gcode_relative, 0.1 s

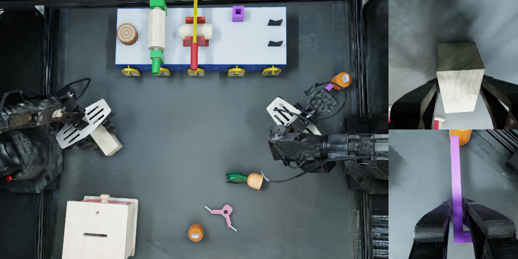R 106 -271 48, 44 -47 -76, -71 -70 2, 11. L 45 255 19, -21 -16 -97, 62 -79 0, 42. Camera -5 -37 868, 8 6 -99, 0 -100 -6

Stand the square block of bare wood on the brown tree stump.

T1 G91 G1 X-0.4 Y0.3 Z0.0 A0.0 B0.0 C0.0 S0.2
T2 G91 G1 X0.9 Y-1.5 Z7.7 A-0.5 B-0.3 C0.0 S30.8
